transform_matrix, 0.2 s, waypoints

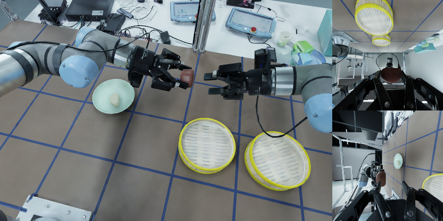R 541 -54 311, 1 93 -36, 4 -36 -93, 70. L 539 14 326, 0 -96 -26, 100 0 -1, 60. Camera 154 -10 785, 49 11 -87, 23 -97 1
right matrix: 0.999 0.043 0.009 0.541 0.007 -0.359 0.933 -0.054 0.043 -0.932 -0.359 0.311; gripper: 0.070
left matrix: -0.006 1.000 0.003 0.539 0.263 0.005 -0.965 0.014 -0.965 -0.005 -0.263 0.326; gripper: 0.060

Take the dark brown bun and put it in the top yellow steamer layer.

right matrix: 1.000 0.010 -0.002 0.540 0.005 -0.260 0.966 -0.026 0.009 -0.966 -0.260 0.340
left matrix: -0.008 1.000 0.003 0.539 0.261 0.005 -0.965 0.014 -0.965 -0.007 -0.261 0.326
